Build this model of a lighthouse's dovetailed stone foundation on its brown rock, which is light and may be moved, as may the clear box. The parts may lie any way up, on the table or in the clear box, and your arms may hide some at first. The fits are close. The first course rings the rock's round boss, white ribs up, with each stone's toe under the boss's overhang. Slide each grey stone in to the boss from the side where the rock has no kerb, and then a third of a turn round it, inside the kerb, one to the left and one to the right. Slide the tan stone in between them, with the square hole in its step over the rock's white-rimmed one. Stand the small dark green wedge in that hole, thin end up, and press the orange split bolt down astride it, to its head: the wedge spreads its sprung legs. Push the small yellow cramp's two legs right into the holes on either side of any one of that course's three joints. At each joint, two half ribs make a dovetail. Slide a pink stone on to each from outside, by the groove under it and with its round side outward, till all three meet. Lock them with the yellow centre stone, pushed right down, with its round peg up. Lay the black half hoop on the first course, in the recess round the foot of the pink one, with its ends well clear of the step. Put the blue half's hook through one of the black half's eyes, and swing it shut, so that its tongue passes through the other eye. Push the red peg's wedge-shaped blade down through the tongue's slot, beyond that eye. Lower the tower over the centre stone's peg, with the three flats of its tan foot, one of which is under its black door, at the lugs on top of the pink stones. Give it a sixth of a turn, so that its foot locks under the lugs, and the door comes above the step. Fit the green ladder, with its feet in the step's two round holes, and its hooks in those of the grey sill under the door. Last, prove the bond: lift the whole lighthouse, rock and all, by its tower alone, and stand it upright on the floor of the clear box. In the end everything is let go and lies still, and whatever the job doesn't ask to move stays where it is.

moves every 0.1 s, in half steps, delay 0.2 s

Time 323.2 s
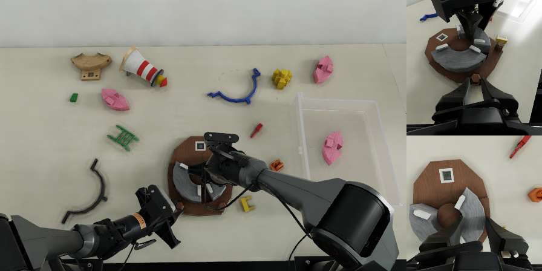C565 R512698312498599516599504486045 L486701291557572540558499418022

R493502489500526500490
R492502491500524500490
R491502492500524500490
R491502492500522500490
R490502494500518500490
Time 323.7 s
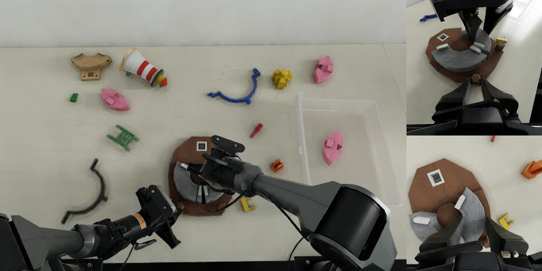C565 R512698308502599516592504462045 L487701291558571540557499418022

R491502498500510500490
R492502501
R492504503
R492504503
R492504503
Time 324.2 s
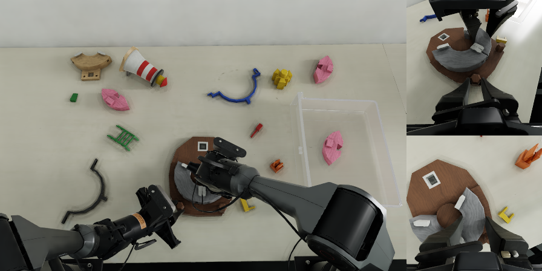C565 R512698306504599516589504454045 L487701291558571540557499418022

R492502503
R492502503
R495502503
R495502503
R495502503
